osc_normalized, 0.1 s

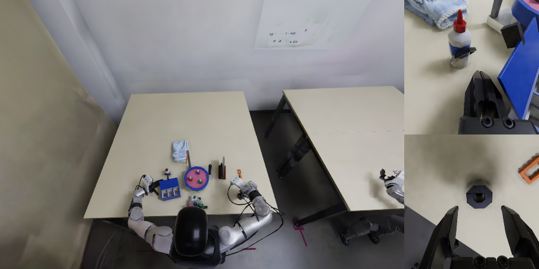R 253 -273 45, 6 10 -99, 72 -70 -2, 50. L 347 237 56, 65 -67 -35, -71 -70 1, 0. Camera -65 -41 1072, 62 1 -79, 0 -100 -2

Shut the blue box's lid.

[0.000, 0.000, 0.000, 0.000, 0.000, 0.000, -0.24, -0.036, -0.009, 0.059, 0.011, 0.015, 0.000, 1.00]
